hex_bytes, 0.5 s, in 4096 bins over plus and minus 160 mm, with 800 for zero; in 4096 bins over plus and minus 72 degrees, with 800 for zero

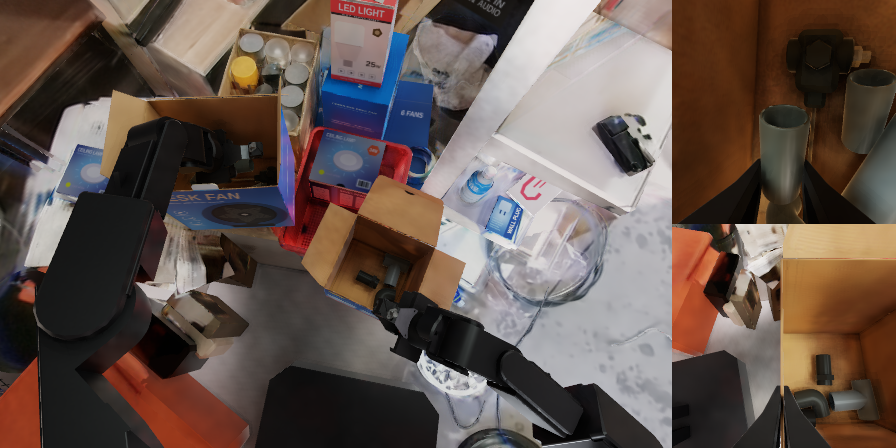R 74 670 27, -62 73 29, 42 -1 91, 2. L -226 701 330, 15 96 24, 12 23 -97, 27. Camera 976, 0 96 28, 100 0 0

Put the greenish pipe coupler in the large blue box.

800800800800800800FFF7FD7F08027FF801800FFF
